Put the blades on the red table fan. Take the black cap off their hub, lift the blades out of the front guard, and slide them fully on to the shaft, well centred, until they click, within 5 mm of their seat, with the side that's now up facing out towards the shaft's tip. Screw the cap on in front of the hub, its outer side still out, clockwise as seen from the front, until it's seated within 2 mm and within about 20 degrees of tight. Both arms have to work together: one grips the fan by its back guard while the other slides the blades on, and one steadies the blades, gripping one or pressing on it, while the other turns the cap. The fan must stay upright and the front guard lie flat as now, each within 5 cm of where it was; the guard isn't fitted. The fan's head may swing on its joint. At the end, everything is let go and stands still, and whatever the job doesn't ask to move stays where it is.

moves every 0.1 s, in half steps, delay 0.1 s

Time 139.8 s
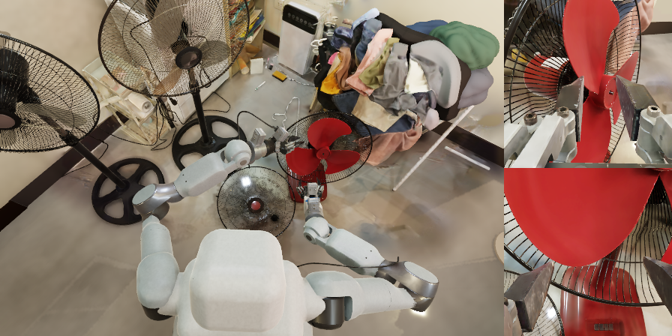C564 R569791378505544589598481504075e628724256 L552737394585531542549480415027e412731322

R462548479467494491500 L497490503
R464548482467494491500 L500496500
R462550479467494491500 Le491476508
R466552481467496491500 L502496501e488470511
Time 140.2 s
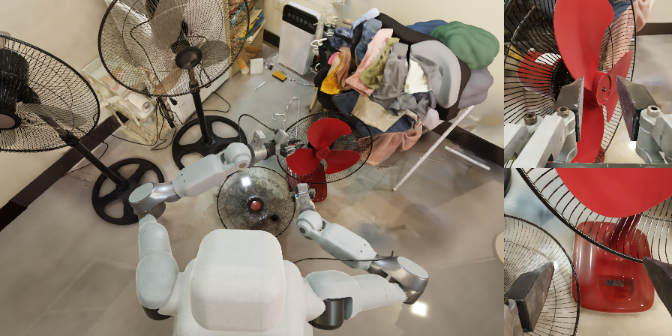C564 R561802372505566575597478513074e625730261 L552737393585531542549479415027e410728323

R466554481467496491495
R468552481468496490495
R469554479466494489495e471510570
R466554481465494491500e480474601 Le491472508
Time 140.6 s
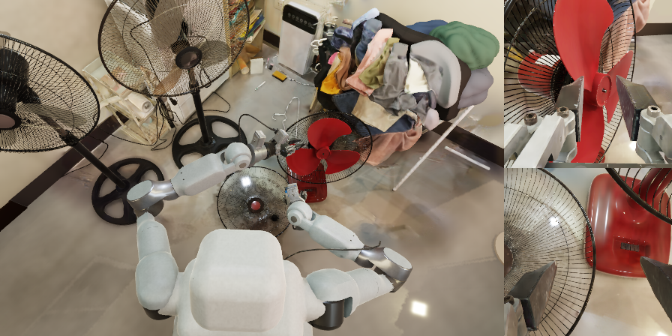C564 R554814367507583556595476523070e618737271 L552736393585531542549480415027e409725324

R473552485468494490500 Le489468509
R475552486468494488500 L497500503
R476554482466494487500e456448616
R477552486468494488500e445440617
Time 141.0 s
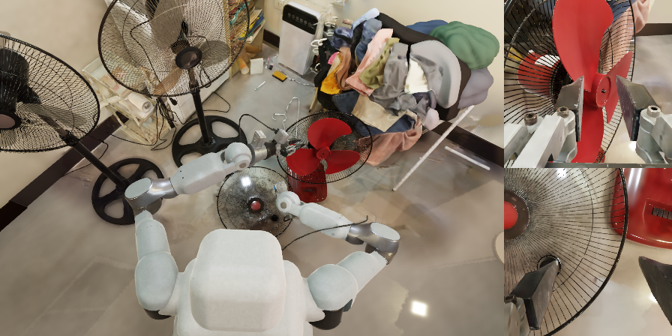C564 R546826361510594533592479532068e611730293 L553736393585531542549480415027e408722325

R480552489469494486500
R481554488467494485500 Le494476506
R481554488466494487495e392422614 Le494476506
R486552491469494486495
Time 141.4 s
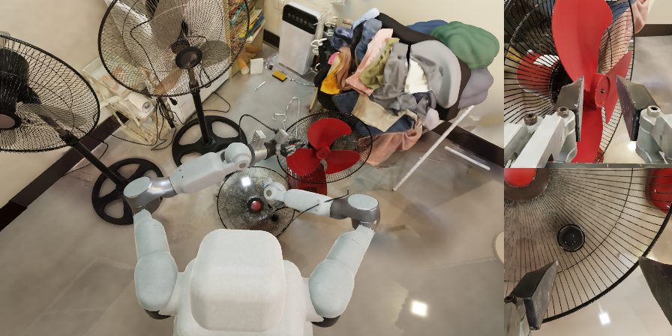C564 R537837355515599507589483542068e595719315 L553736393585531542549480415027e407720325

R497556501477496486500
R504558506483498488500e370460559
R511544504489498490500e400476535
R515536511498498493500
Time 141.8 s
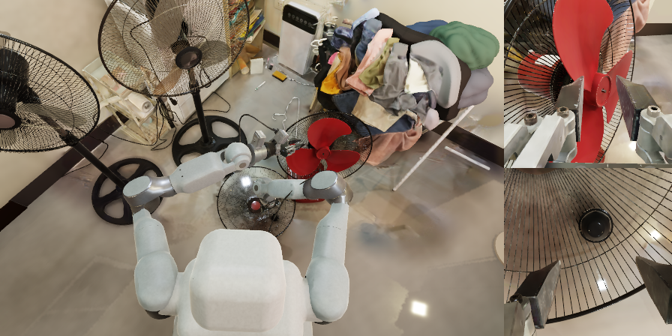C564 R533849352521597490587486547064e570708331 L553736393585531542549480415027e407719326

R514536509 Le494484504
R507536498 Le496482505
R501528498
R502522501
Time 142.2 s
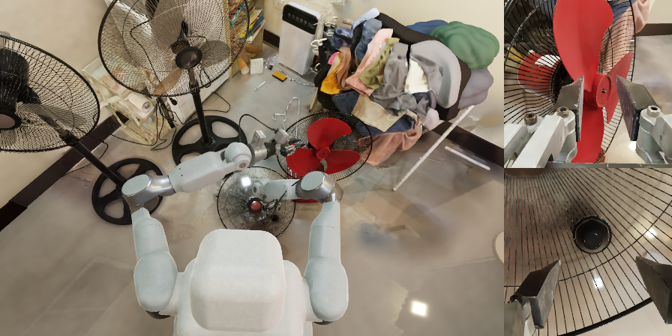C564 R534855353523597490587485548064e564711332 L552736393585531542549480415027e406717326

R504518501
R503516499
R501516498
R501516498e483506501
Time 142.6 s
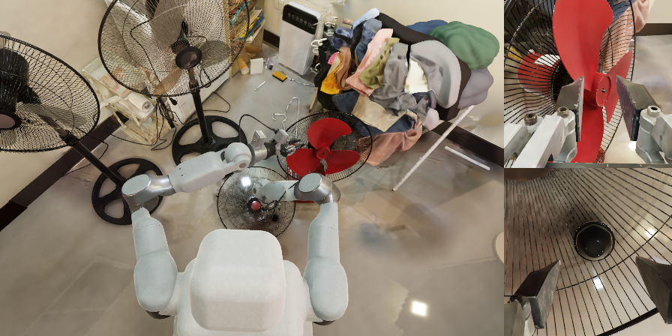C564 R534859353523597490587485547064e562713332 L553736393585531542549480415027e406717326

R503516499e483506501
R504508501
R504504501
hold
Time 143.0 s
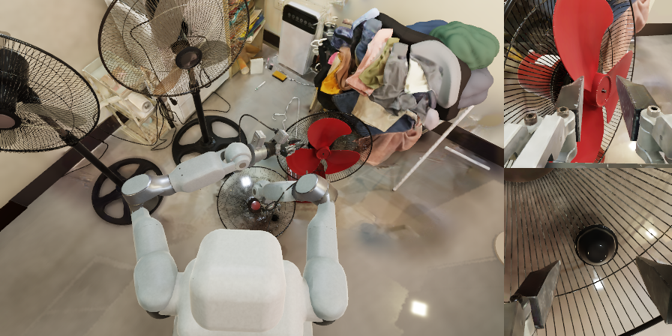C564 R534861353523597490587484547064e560715332 L552736393585531542549480415027e407717326

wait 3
R505518497498500499500 L508526513499500496500
R510532495497500497500 L517548524497502491500
R513530494 L517558520496502492500
R509520497 L513548519497502495500
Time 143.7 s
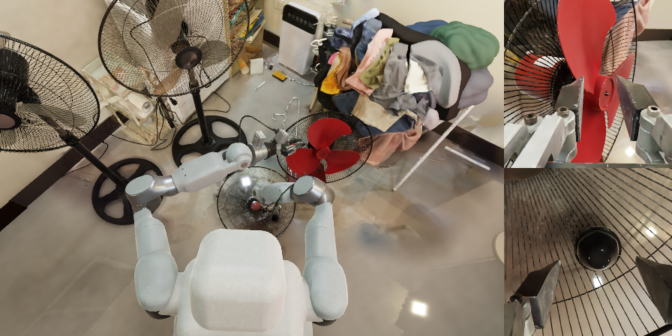C564 R535865352524597489586484548064e558717331 L554741396587527541547478415027e409720326

R508514501 L514538515497502495500
R505510497 L512534514497502495500
R503508497 L510530509
R503508499 L508524509499500497500e514524496
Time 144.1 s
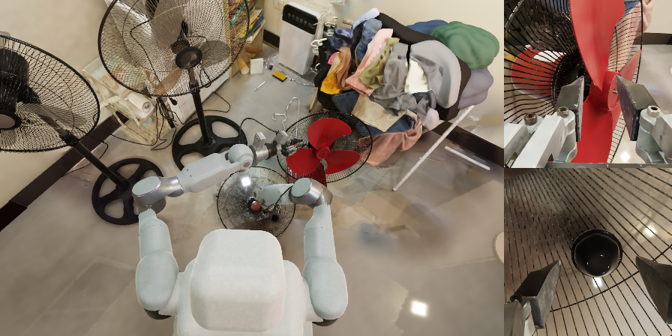C564 R537868352524596489586484548064e557720330 L557747400588525540546475415027e412723326

R503506499 L510520503e512522495
R503504499 L508514501497502497500
R503508499498500499495 L504504499
R505512497498500499495
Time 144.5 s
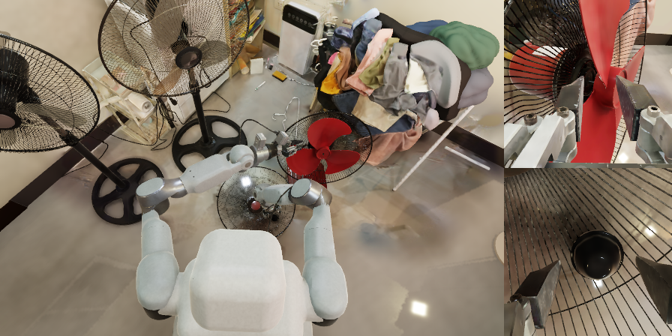C564 R537869352524596488587484548063e557721330 L558751401589524539545474415027e414726326

R507512498 L503500497
R507510498 L503500497
R503506499500500500474 L503500497
R500502500500500500474 L503500497
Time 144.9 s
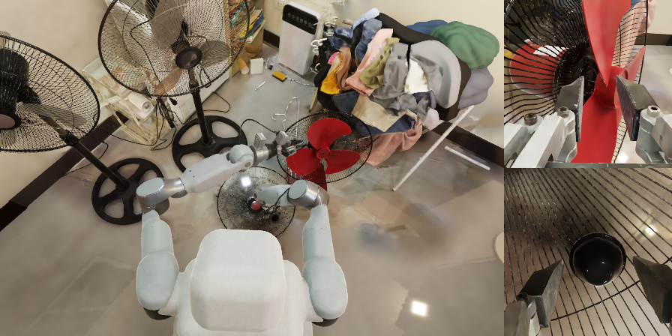C564 R537871351524596488586484548055e555722330 L558751401589524539545473415027e414726326

R500500500500500500482
R500500500500500500488
R501500498500500500488
R501500498500500500488
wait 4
R502470501 L505502504489496494500
R504440501 L513504506478494491500
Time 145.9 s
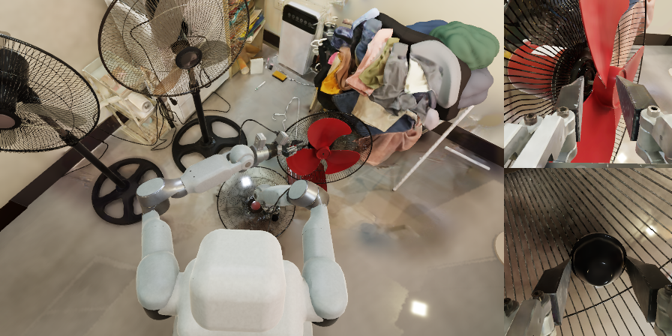C564 R538871351524596488586484548046e555721330 L558751401589523539545471415027e415727326

R498438506 L512508508480494491500
R502440507508498501490 L511508512483494493500
R515436507516496501490 L513510513483494494500
R517438506514494502490e558444502 L514508509485494495500
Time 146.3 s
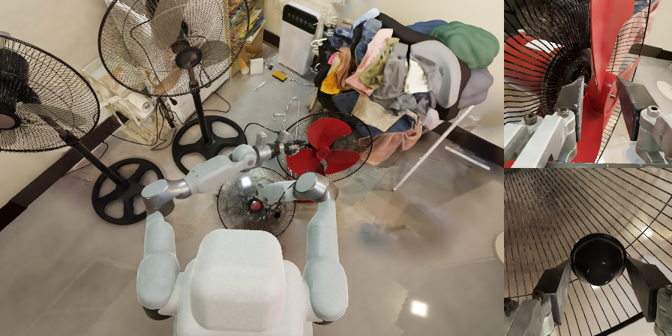C564 R540859353525597493586481547046e561710333 L562752402589523539545457422027e418729326

R520442504516492503490e560450496 L515508511492496498500
R521440507522494503490 L517510512
R525438508522494503490 L520510511
R527440507520492502490 L510506507500500500486
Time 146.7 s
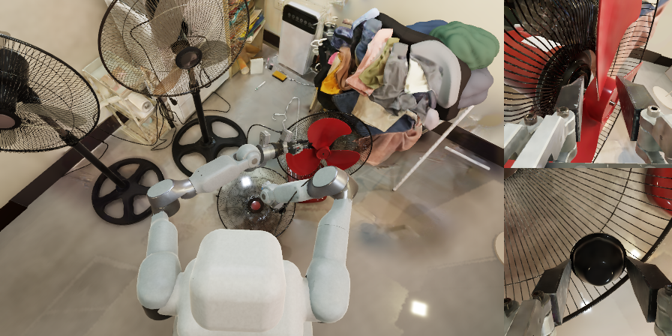C564 R545846357524597509584475547046e573698332 L565753404589523540546452425027e423731326

R531438508521492500490 L501502503500500500486
R529440507521492500490 L497502503499500502490
R529440507523492501490e559464473 L497500503499500502484
R531440508523492501490e563468468 L497500503500500500486
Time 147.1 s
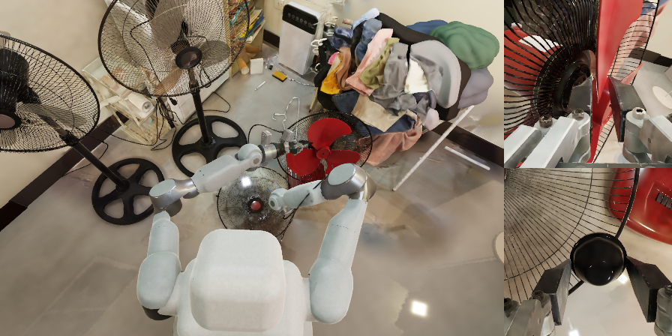C564 R552834360523594527582467547046e583688329 L567753404589523539546452425010e424731327

R527442507522494503490 L497500501500500500494
R526440511522494503490
R533440509523494501490
R532440510523494501490
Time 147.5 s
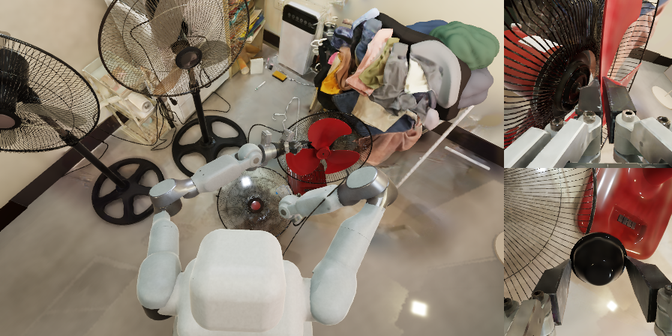C564 R559821364520588544580460544046e594681322 L567753404589523539545452425004e424731327

R531442508520494502490
R532438510523492501490e555478453
R532440510523494501490e556484451 Le496488505
R531444508522496503490 Le496488505
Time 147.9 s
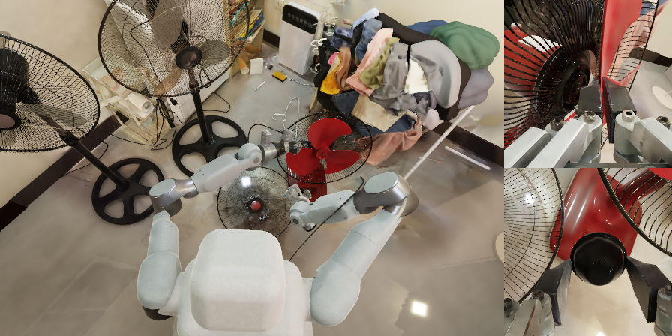C564 R565808367516579560578453541046e604676314 L566753404589523539545452425004e424731327

R532440512523494501490
R534442511521494500490
R534440511523494501490e546486441
R536438514525494502490e548490436
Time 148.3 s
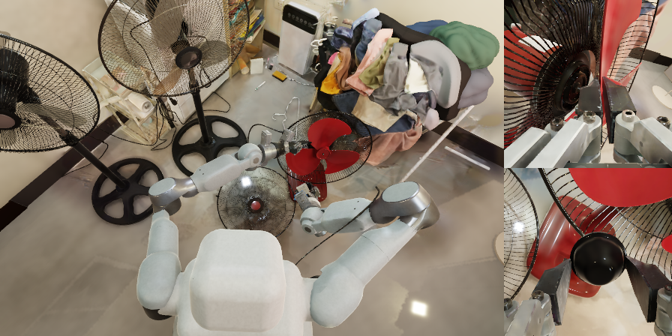C564 R572796370512567573576447536046e613672304 L566753404589523539545452425004e424729327

R536444512522496503490
R536442514523496501490
R536440514523494501490
R536442514523494501490
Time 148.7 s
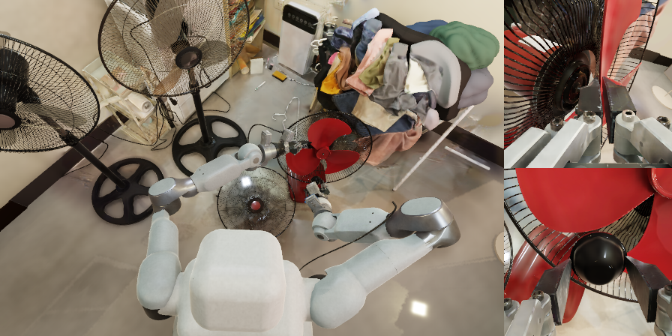C564 R578783374507553584576442530046e621670292 L566753404589523539545452425004e424729327

R536442518523496501490e532500435
R533448521519496500490e528504440
R529456520516498501490
R520470515510498501490 Le498488506
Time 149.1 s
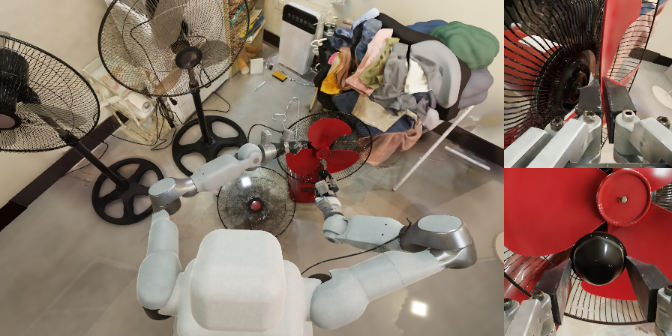C564 R584771377503540592575438524046e627669281 L566753404589523539545452425004e424729328

R513486519 Le498488506
R508490528503500499490
R505490529
R503492522
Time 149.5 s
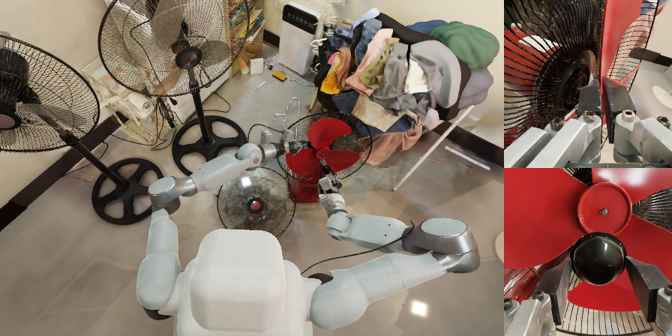C564 R586769380503537593575438523046e627669278 L566753404589523539545452425004e423728328

R502494520
R502494520e502506501
R503494518503500499490e502508501
R503494516
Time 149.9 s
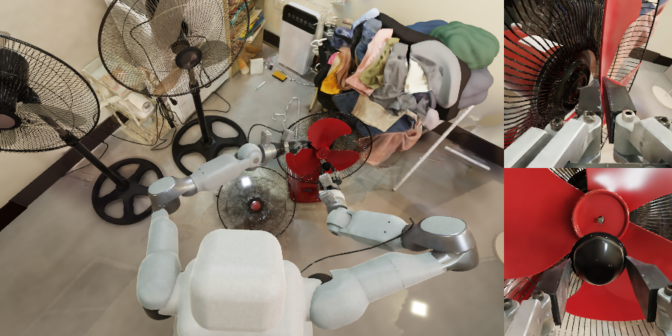C564 R586767384503537593575438522046e627668280 L566753404589523539545452425004e423728328

R502496513
R501496509
R503498505
hold
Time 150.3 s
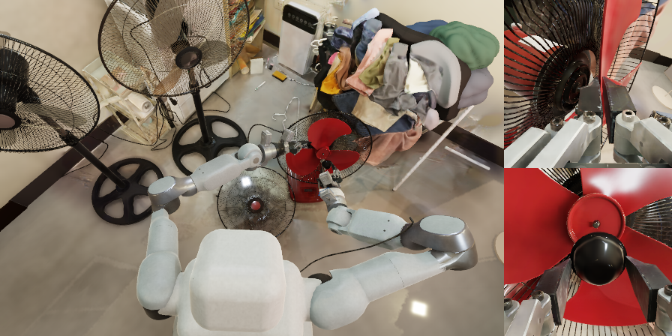C564 R587767386503536593575437522046e627669280 L566753404589523539545452425004e423728328

hold
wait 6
R491496520
R484494537
R484492529
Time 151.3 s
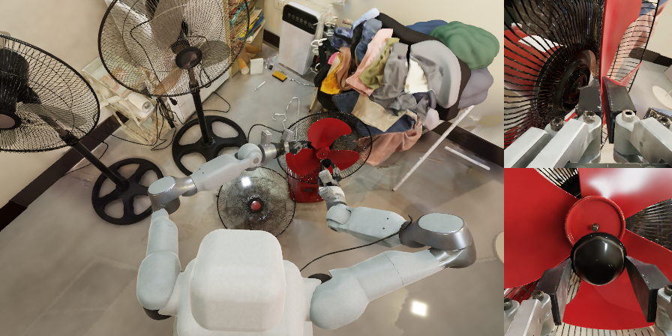C564 R586766389503536593575437522046e626668282 L566753404589523539545452425004e423728328

R493500523
R495504523
R495500523
R499502516e500508506
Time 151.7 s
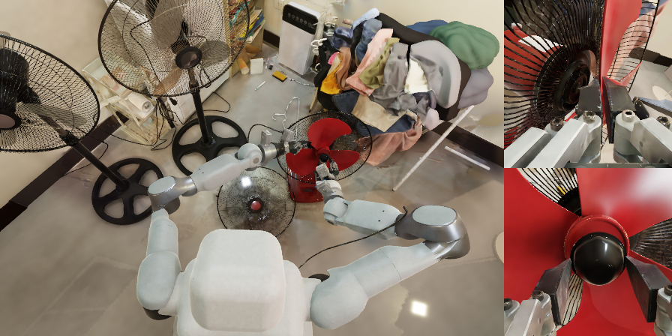C564 R584766394503536593575437522046e624668287 L566753404589523539545452425004e423728328

R500506513e501510504
R503506511
R503508511
R500506513
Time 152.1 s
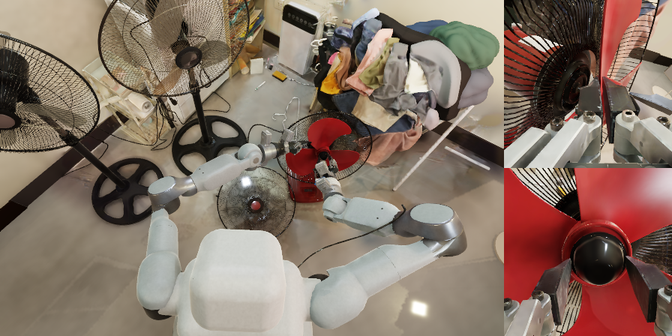C564 R584766397503536593575437522046e623669288 L566753404589523539545452425004e423728328

R501504511
R500500506501504515490
R499500504503510530490
R499498502504512533490
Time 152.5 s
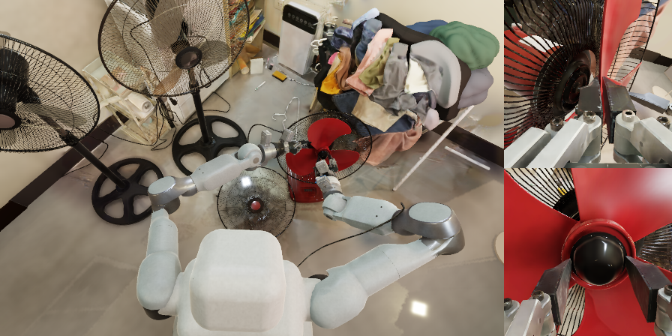C564 R584767399503536593580443520046e623671289 L566753404589523539546452425004e423728328

R499498502502512532490
R499498502502512534490
R499498502502512532490e516528476
R500498500502512532490e516528476
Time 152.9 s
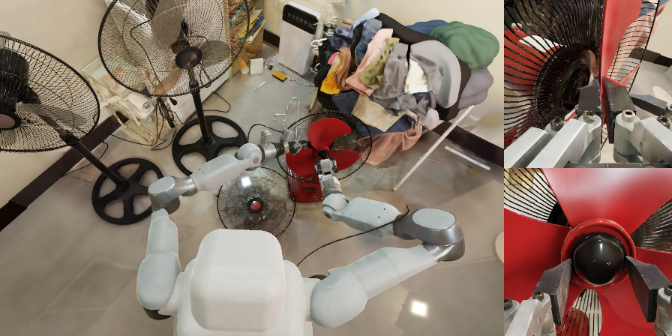C564 R584768399502536593592464512046e626675286 L566753404589523539546452425004e423728328

R500498500502512534490
R500498500502512532490
R502498501504514533490
R502498501503514535490
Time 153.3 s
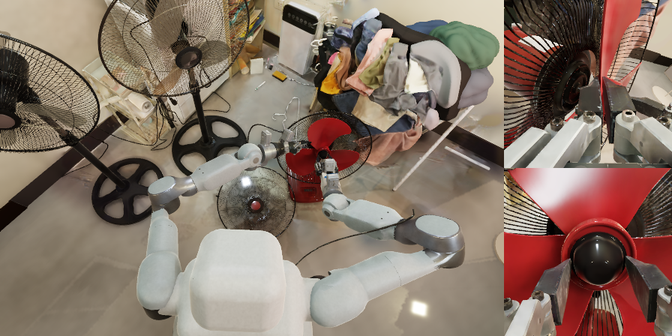C564 R584768399502535593599487503046e628679282 L566753404589523539545452425004e423728328

R500498500502512534490
R500496500502512532490
R500496500502514532490e512530476
R500498500502514532490e512534475
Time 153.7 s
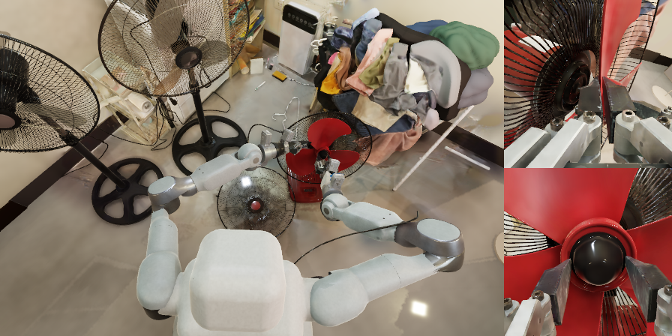C564 R584768399503535594599511493046e629682280 L566753404589523539545452425004e423728328

R500498500504512533490
R500498500502506520490
hold
hold
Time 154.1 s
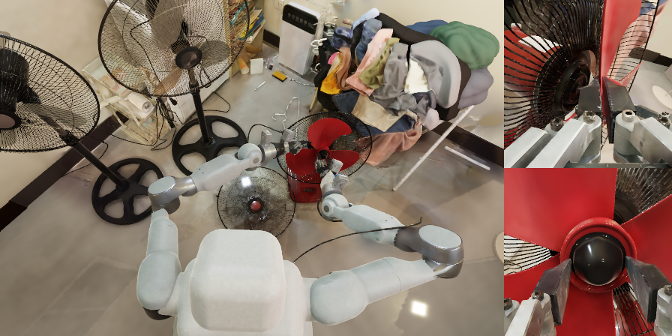C564 R584768399503535594595528487046e631686277 L566753404589523539545452425004e423728328

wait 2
R500498500501506515490
R500498500502512528490
R500498500502514532490
R500498500502512534490e506526481
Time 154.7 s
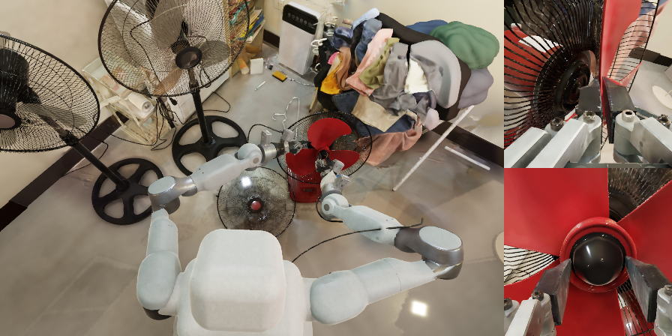C564 R584768399503535594589541482046e631688276 L566753404589523539545452425004e423728328

R500498500502512532490e507528477
R502498501502514532490
R500498500502514534490
R500498500503512535490
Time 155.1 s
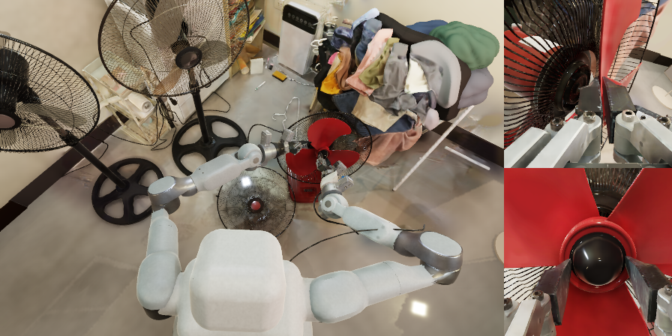C564 R583768399503535594574562474046e632692273 L566753404589523539545452425004e423728328

R500496500504512533490
R503498499502512532490
R500498500502514532490e504524482
R500498500502514532490e504528482
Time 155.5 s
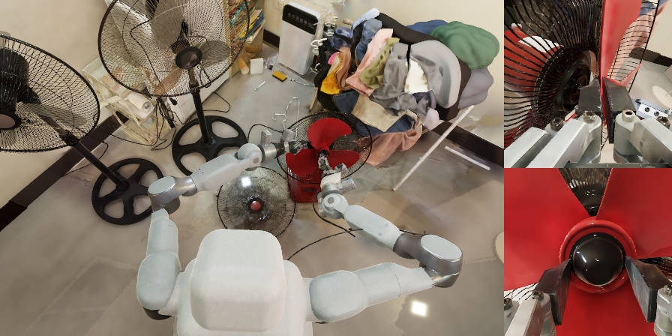C564 R583768399503534594553579469046e632694271 L566753404589523539545452425004e423728328

R500498500502512534490
R500498500502512532490
R500498500500508519490
Re501510492
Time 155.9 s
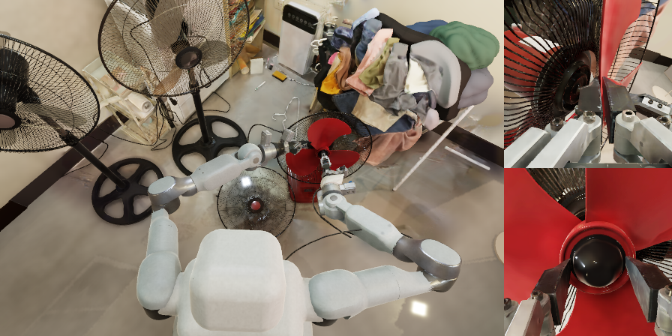C564 R583768399504534594531589466046e633698268 L566753404589523539545452425004e423728328

Re500508494
hold
hold
hold
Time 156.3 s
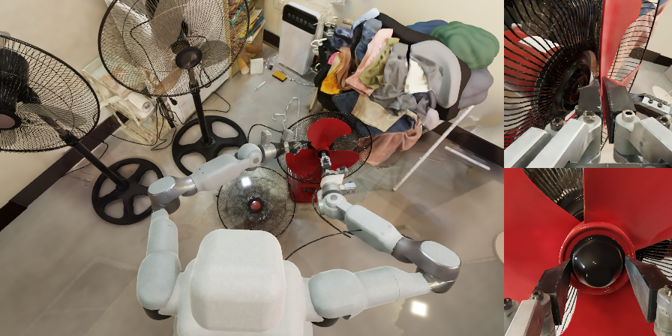C564 R583768399505535594530589466046e633699268 L566753404589523539545452425004e423728328

R498498499502500501514 L500500500500500500517
R498498499502500501505 L500500500500500500517
L503498499500500500513
L503498497
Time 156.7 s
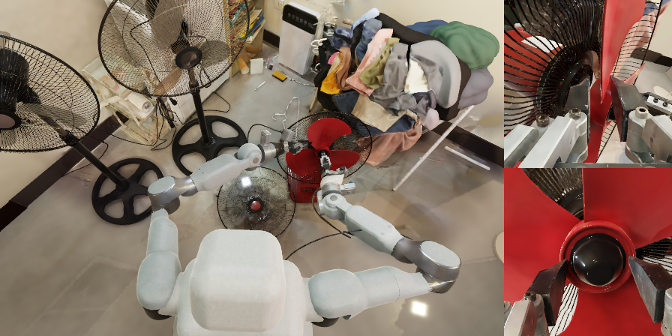C564 R583768399504534594530589466052e633699268 L566754405589524540546452425017e423728328

L503498497
L503498497
L503498497
R500494479 L478490484
R499486458 L450482471
R498492468 L459490483
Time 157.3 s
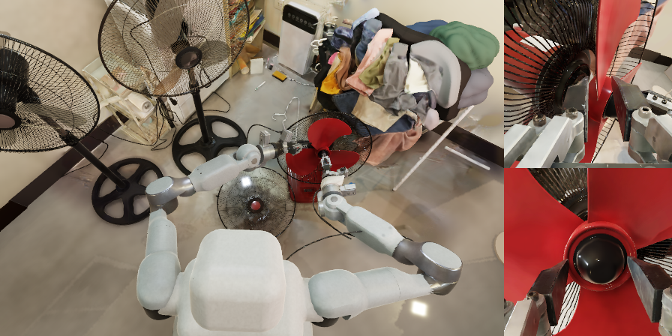C564 R583766397505533594530589467050e633698266 L563752403589524539546452425019e420727327

R494494460498498499512 L469488473500500500506
R496486442498498499512e509488446 L461482458500500500506
R494486433497500501508e508486442 L450480459
R492492460 L476486471
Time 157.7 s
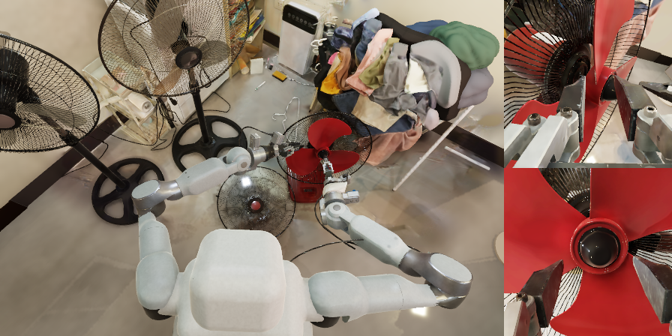C564 R583763388504533594531589467060e635696258 L554749397588524540547453425024e410727324

R493492468497500501509 L483490476498502499506e478510482
R498490466498500499509 L476490476498500499505e475510481
R497492465498500499506 L473492481
R495498471 L481492481
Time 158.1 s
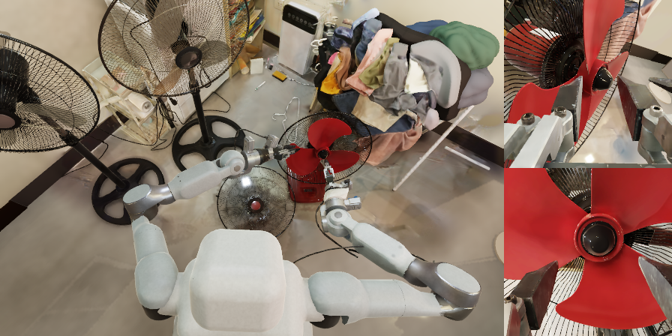C564 R583760381505533594530589467069e635693251 L549747392589524540546452425029e404728320

R497500476 L484492484
R499500479 L487494489
R500500481 L489496490
R499502483 L488498492
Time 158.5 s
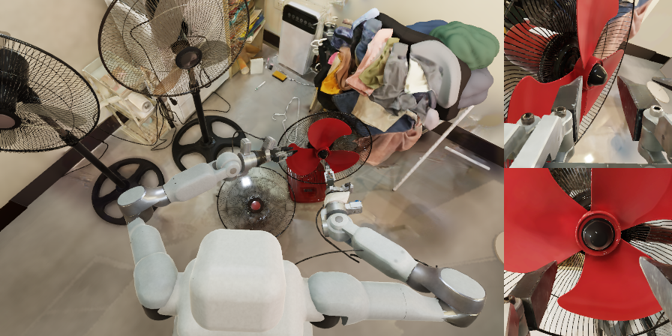C564 R582758377505534594530589467069e635691248 L546745389589523540546452425029e400727318

R499502483 L488498492
R497502482 L488498492
R498504487 L491500495
R498506493 L496502499
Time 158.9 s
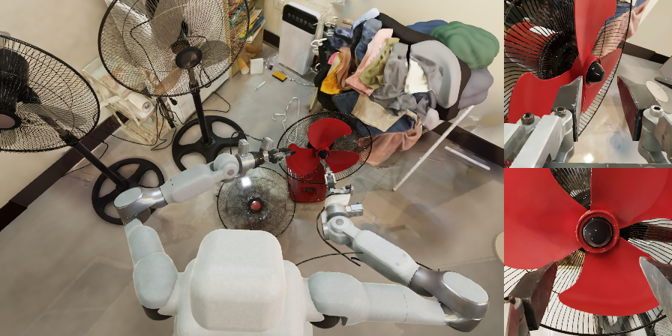C564 R582757374504534594530589467069e635689246 L544744388589523540546452425029e398727317

R501506496
R501506496
R501506496
R501504498
hold
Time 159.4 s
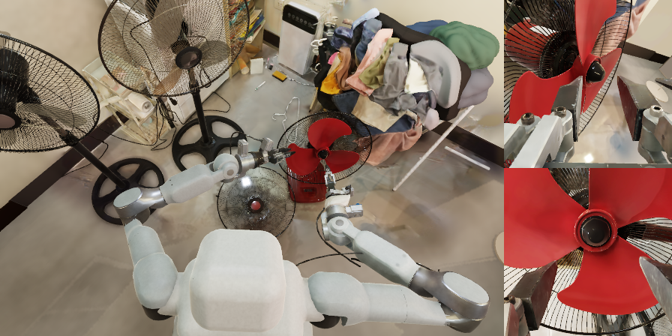C564 R582758374505534594530589466069e635689246 L544744388589523540546452425029e398727317

hold
hold
hold
hold
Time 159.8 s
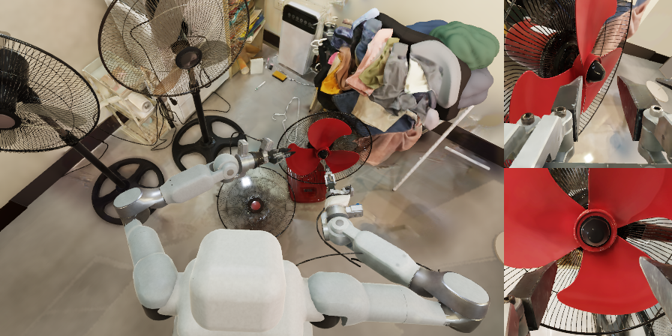C564 R582758374505534594530589466069e635689246 L544745388589523540546452425029e398727317

hold
hold
hold
hold
